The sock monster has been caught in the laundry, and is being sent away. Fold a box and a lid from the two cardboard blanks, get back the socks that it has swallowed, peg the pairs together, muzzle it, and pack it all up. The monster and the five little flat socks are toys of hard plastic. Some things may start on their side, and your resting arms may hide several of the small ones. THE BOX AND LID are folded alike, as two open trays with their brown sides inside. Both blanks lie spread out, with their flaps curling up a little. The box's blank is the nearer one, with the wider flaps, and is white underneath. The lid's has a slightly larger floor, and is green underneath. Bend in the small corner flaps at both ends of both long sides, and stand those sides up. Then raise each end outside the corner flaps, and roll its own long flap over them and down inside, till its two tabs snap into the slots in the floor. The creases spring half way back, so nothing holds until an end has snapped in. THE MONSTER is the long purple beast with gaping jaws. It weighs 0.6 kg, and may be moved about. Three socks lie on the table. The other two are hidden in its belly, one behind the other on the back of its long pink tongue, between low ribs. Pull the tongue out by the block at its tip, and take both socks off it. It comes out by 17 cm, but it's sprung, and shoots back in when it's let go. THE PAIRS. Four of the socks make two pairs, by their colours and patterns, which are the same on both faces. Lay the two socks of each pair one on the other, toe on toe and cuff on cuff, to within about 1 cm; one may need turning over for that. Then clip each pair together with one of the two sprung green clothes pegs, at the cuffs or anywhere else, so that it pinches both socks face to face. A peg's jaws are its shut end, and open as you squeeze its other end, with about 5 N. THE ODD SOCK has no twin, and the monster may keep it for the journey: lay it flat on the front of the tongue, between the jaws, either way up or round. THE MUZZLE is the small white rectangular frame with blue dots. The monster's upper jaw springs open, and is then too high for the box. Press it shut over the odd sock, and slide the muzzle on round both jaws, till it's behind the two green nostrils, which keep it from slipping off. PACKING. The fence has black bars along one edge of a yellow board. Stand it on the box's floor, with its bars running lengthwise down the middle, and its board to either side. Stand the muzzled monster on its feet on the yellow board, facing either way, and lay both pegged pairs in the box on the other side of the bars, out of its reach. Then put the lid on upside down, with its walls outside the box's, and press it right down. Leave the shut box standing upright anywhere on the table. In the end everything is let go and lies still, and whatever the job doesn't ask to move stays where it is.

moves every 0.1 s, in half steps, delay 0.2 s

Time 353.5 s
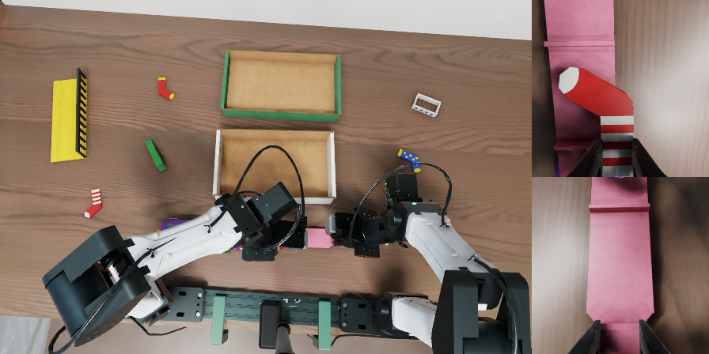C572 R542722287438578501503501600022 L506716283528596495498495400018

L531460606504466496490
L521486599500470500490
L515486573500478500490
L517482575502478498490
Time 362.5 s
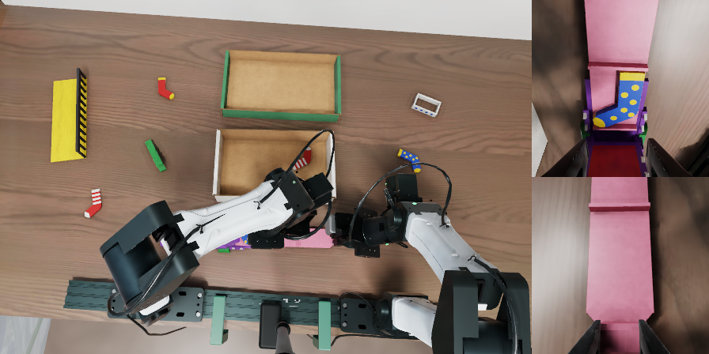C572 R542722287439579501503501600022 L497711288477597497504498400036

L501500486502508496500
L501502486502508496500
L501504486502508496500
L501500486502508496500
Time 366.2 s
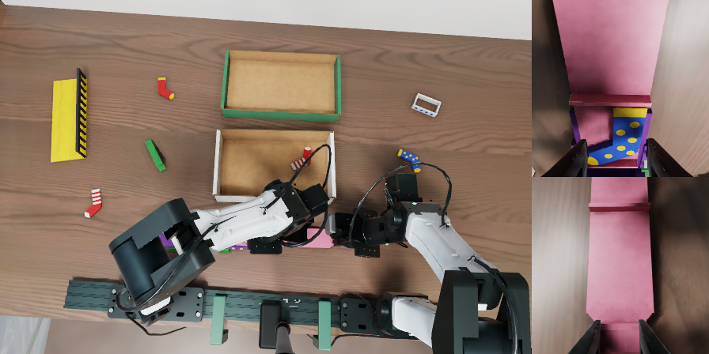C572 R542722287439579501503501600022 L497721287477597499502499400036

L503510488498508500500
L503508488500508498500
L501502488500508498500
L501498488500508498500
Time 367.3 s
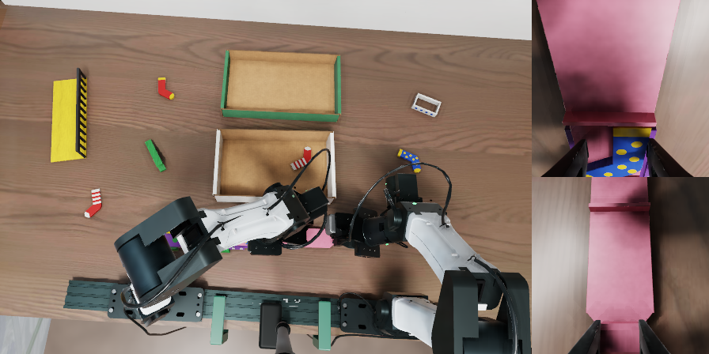C572 R542722287439579501503501600022 L497724287477597500501500400036

L501496488498506498500
L501496488498506498500
L501498488
L501498488498504498500
L501496488498504498500
L501496488498504498500
L501498488498504498500
L501496488498504498500
L501496488498504498500
L501498488498504498500
L501496488498504498500
L501496488498504498500
L501498488498504498500
L501496488498504498500
L501496488498504498500
L501498488498504498500
L503496484496506496500
L503494478496508494500
L503494478496508496500
L501494480496508496500
L501496486496504496500
L501496492496502498500
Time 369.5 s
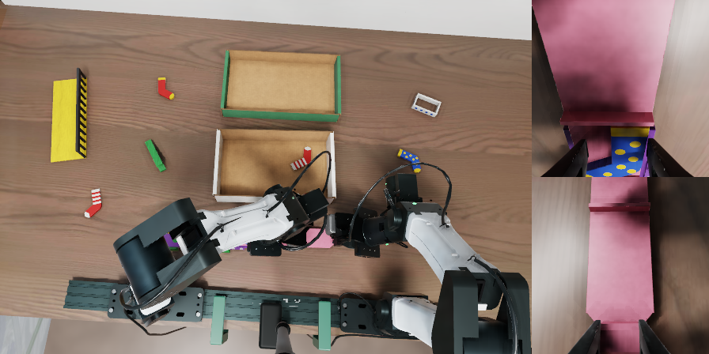C572 R542722287439579501503501600022 L497724287477597501500501400036

L501496492
L501496492
L503496492
L503496492
L503496492
L503496492
L503498492
L503496492
L503496492
L503496492
L503496492
L503498492
L503498492
L503496492
L503496492
L503496492
L503498492
L503496492
L503496492
L503496492
L503496492
L503496492
L503496492
L503496492
L503498492
L503498492498502496464
L503498492498502496464
L502498496500502498483
L500498498500502498483
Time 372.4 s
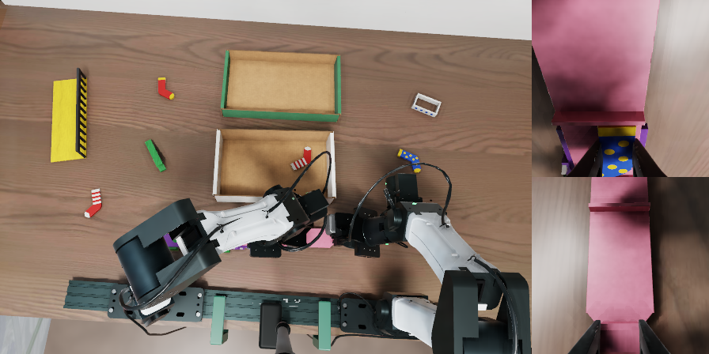C572 R542722287439579501503501600022 L497724286477597499500499400018

L502498498500502498483
L502484498
L502470498
L514456499501502482490
L526440502502500466490
L534432502501500454490
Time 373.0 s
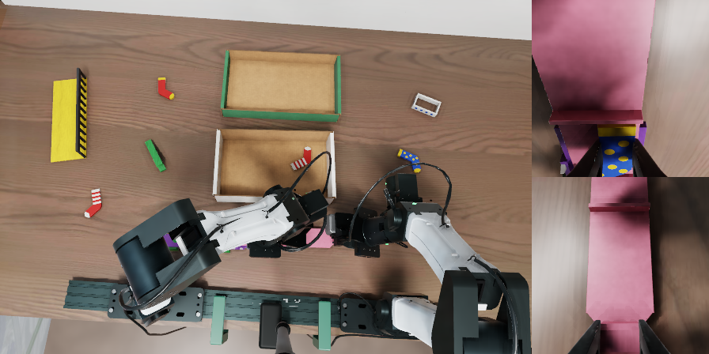C572 R542722287439579501503501600022 L497723286477597499499499400018

L532436500499500452490
L532438498497502450490
L532436496497502450490
L520446523498512468490
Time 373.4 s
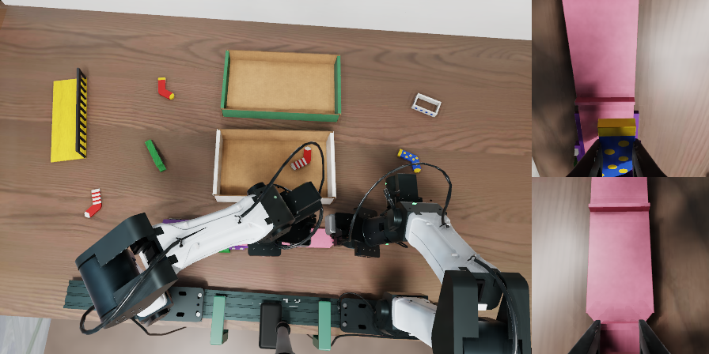C572 R542722287439579501503501600022 L501714286498600500499500400018

L505458552499520486490
L502470560502522498490
L503476572506526504490
L497480578509530511490
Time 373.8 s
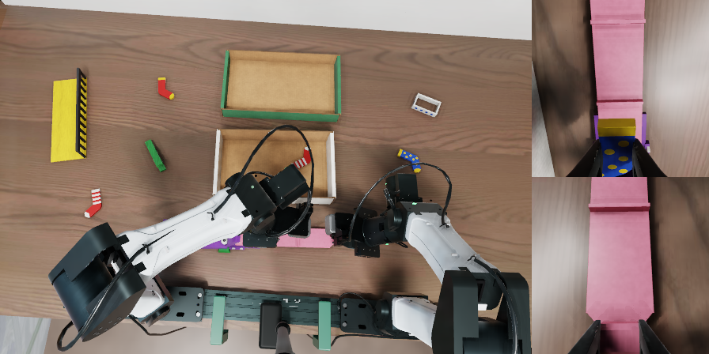C572 R542722287439579501503501600022 L503708290513599498496499400018

L492482583511530513490
L488484591513532515490
L484484595513532517490
L484486593513530517490
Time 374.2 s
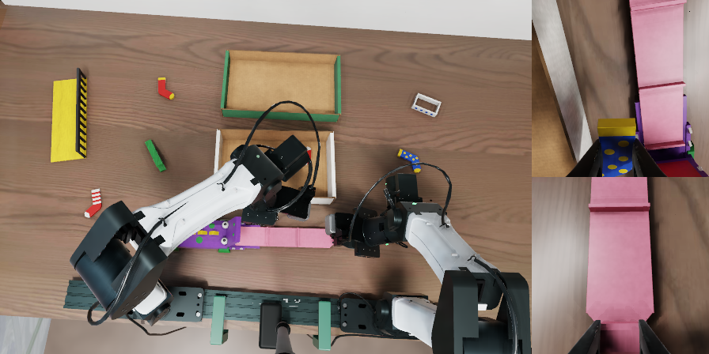C572 R542722287439579501503501600022 L502706301506600497484498401018

L480486594515532519490
L478486596515532521490
L478486594513530521490
L476488596513530521490
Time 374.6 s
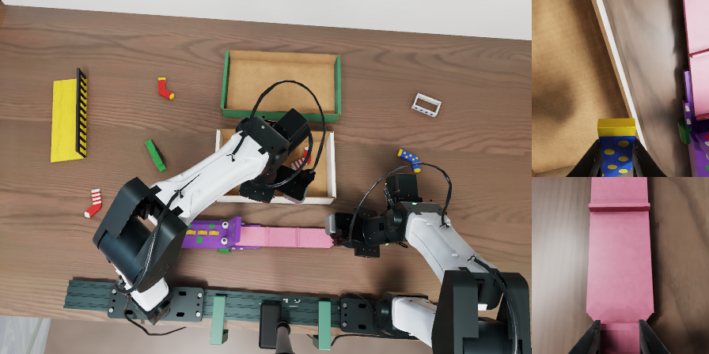C572 R542722287439579501503501600022 L499706314498600500470500405018

L475488598514532523490
L476488594513530521490
L479514578511526519490
L480540559509520515490
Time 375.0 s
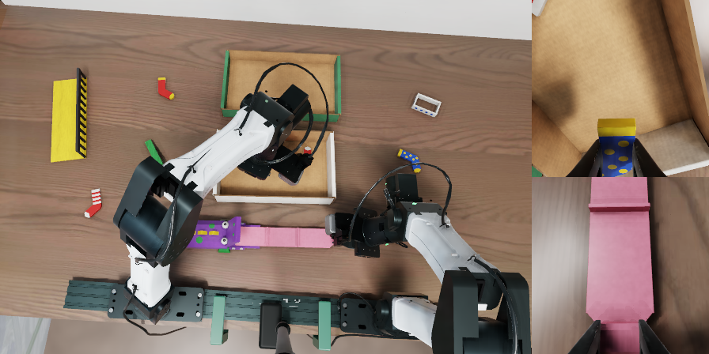C572 R542722287439579501503501600022 L497706327488599505457500410018

L485560539507512512490
L488564523505506508490
L484552505501504508490
L484546503499502508490
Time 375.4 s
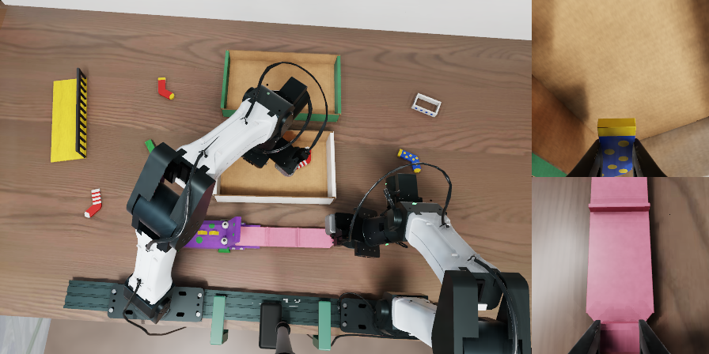C572 R542722287439579501503501600022 L496713336484598511449502414018

L486540505500500506490
L488538505
L486534503
L486528503
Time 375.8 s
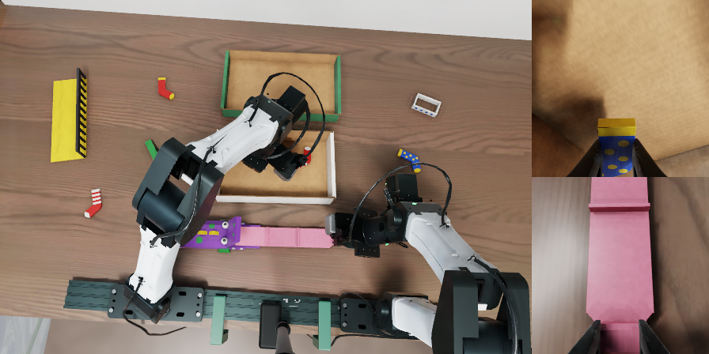C572 R542722287439579501503501600022 L496720336483598511447501415018

L488520505
L488518505
L488520505
L488522505
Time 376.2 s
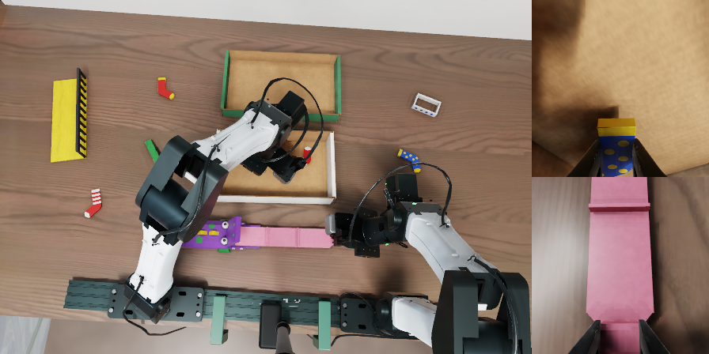C572 R542722287439579501503501600022 L495724335483598511447500415018

L486522503
L488516505
L488510505
L488506505
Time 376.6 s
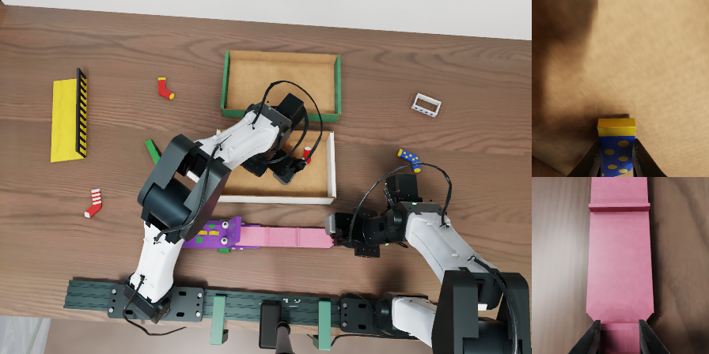C572 R542722287439579501503501600022 L495726335483598511447500415018

L488506505
L488506505
L488506505
L488504505
L488504505
L490504505
L490504505
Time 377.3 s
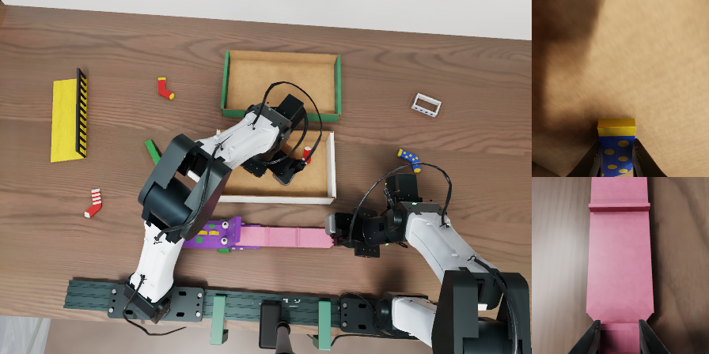C572 R542722287439579501503501600022 L495727335483598511447500415018

L490504505
L492504505
L492504505
L494504502
L494504502
L494504502
L494504502
L494504502
L494504502
L496504502
L496504500
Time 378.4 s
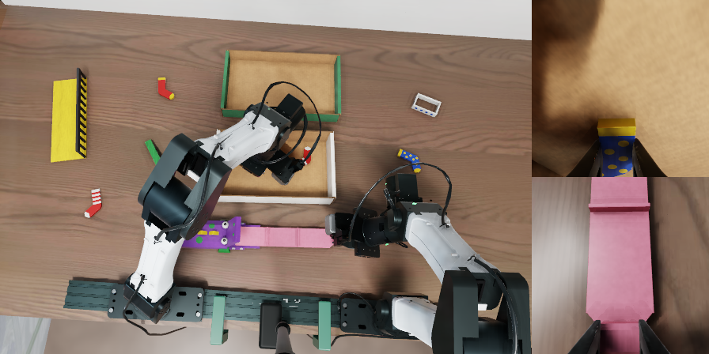C572 R542722287439579501503501600022 L494727336482598511448500415018

L498504500
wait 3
L498504500498500500519
L498502500498500500519
L498502500498500500516
L500502496
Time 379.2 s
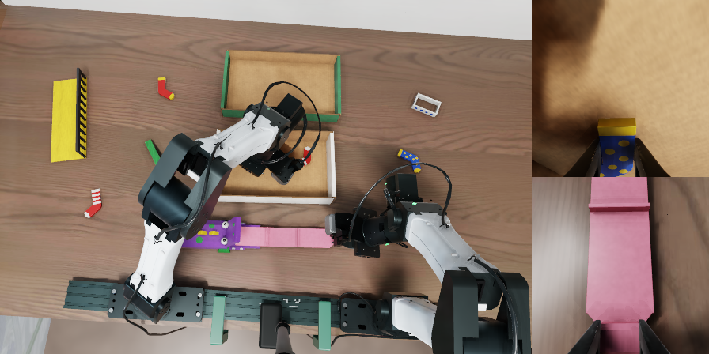C572 R542722287439579501503501600022 L494727336482598512448500415028

L500502496
L500502496
R474500500 L500502496
R446500502 L500502496
R426502499 L500502496
R423504493494506500490
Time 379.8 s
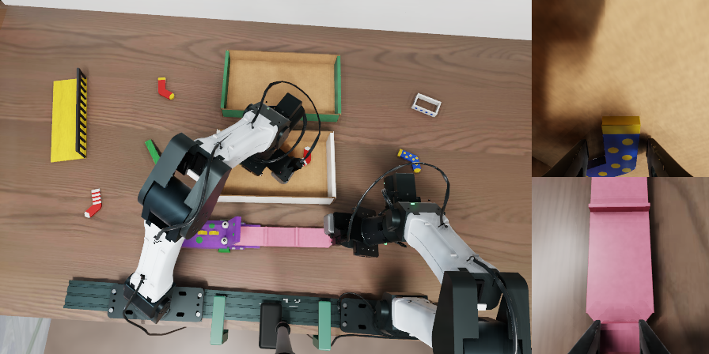C572 R540722288439579501502500600022 L494727337482598512448501415036

R423504489492506501490 L500494498
R425504491492506501490 L500486498
R425504491494506498490 L500474498
R423506493492506499490 L504462502
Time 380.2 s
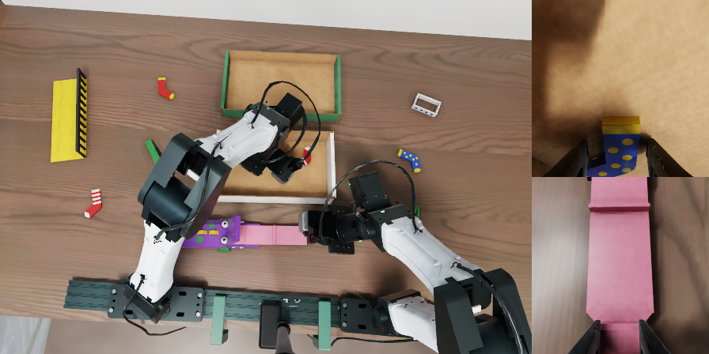C572 R527722289439579501501499600022 L494727336481598512448500415036

R427506495492506499490 L511442507
R436506500494504498490 L517426515508500493500
R448504501 L519418519511500491500
R466504500 L519428519511500491500
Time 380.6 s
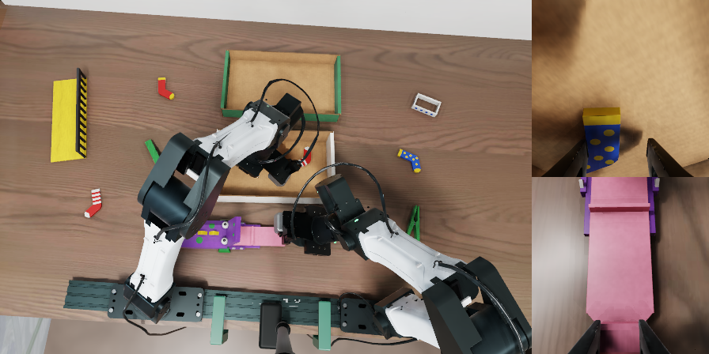C572 R514722288439579501502500600022 L492725334478597506448494415036

R472504500 L519426519513500489500
R474506502 L519424519513500489500
R472506504 L519422519513500489500
R476506504 L519424521515500489500
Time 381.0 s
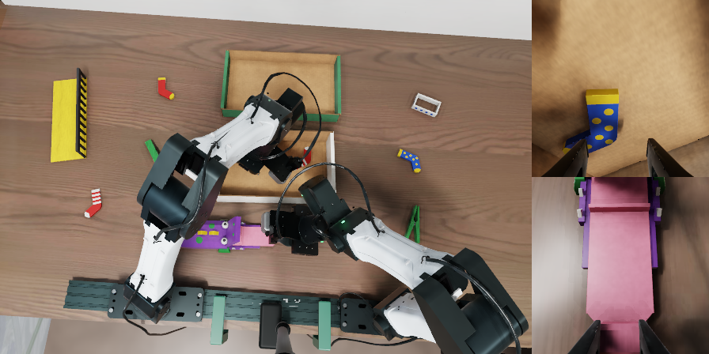C572 R508722288439579500502501600022 L492722334477597505448492415036

R478506503 L519428519515500489500
R478506503 L517430517513500489500
R478506503 L517428517513500489500
R480506503 L517430517515500489500
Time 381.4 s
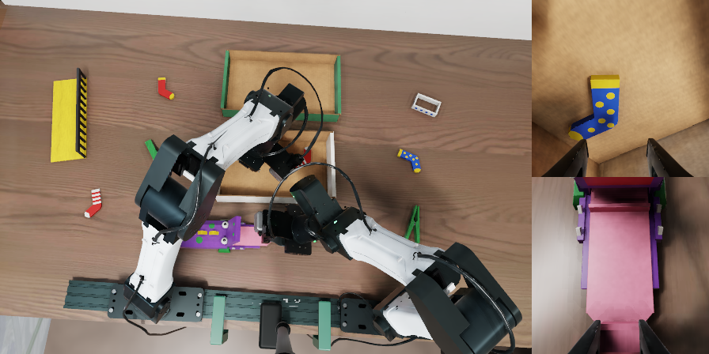C572 R505722288439579500502502600022 L492718334477597505448492415036

R488506503 L517436515515500489500
R492506503 L515442515513500489500
R494506502 L515446513513500491500
R494506502 L515446513513500491500
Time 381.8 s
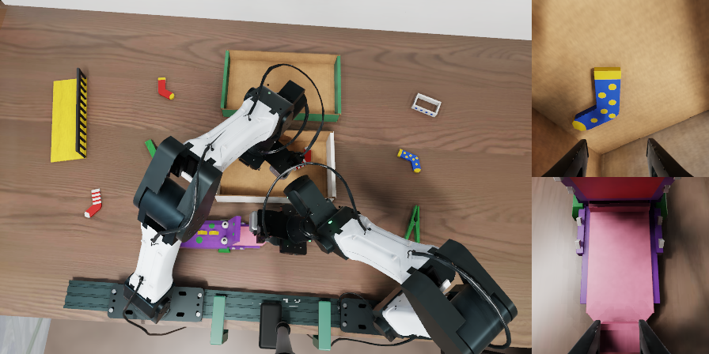C572 R503722288439579500502502600022 L492716335477597506448493415036

R496506502 L515448513513500491500
R496506502 L515448515513500491500
R496506504 L515446515513500491500
R496506502 L515446515513500489500
R496506504 L515448515513500491500
R496506504 L515448513513500491500
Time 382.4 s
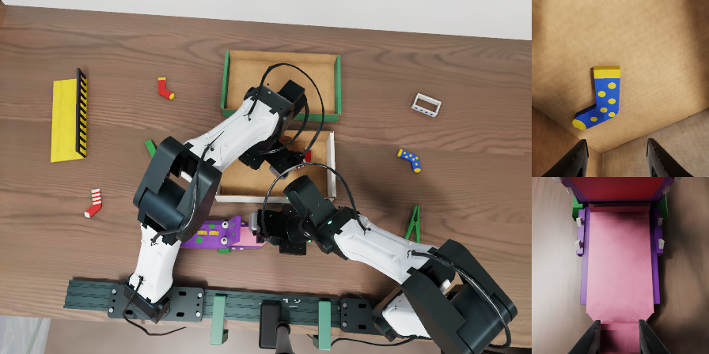C572 R503722288439579500503502600022 L492715335477597506448493415036

R496506504 L515448513513500491500
R496506504 L515448513513500491500
R496506502 L515448513513500491500
R498506502 L515448513513500491500
R500504502 L515456513511500491500
R500504502 L509472507508500493500
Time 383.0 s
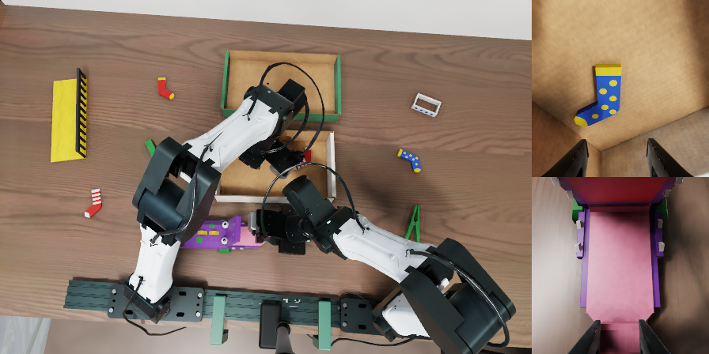C572 R502722288439579500502502600022 L493713335478597507448495415036

R500504502 L504492502
R500504502
R500504502
R500504502
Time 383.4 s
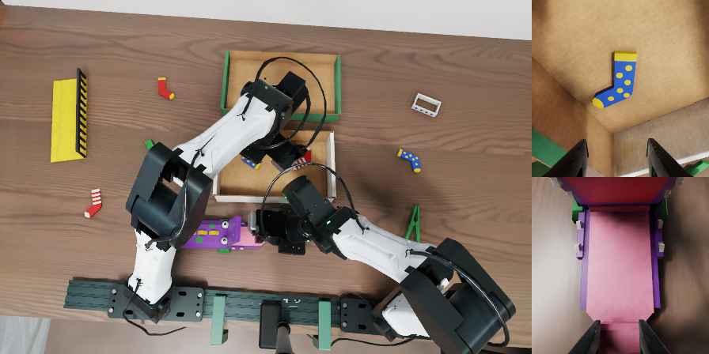C572 R502722288439579500502502600022 L494709337481598512448500415036

R502504502
R502504502
R502504502
R502504502
R502502502
R502502502502502498525 L485498511502486496500
R502502504502502498525 L470492524503470492500
R504502502500502500519 L458488535507458487500
L457482543509450485500
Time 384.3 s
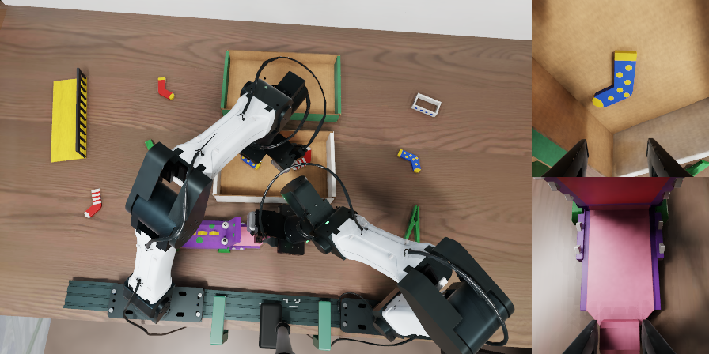C572 R502723288440580500503502600036 L493709337481598511449500414036

L461478543511448483500
L465476542511448481500
R504490500 L463480539511448481500
R506480500 L465482540511448481500
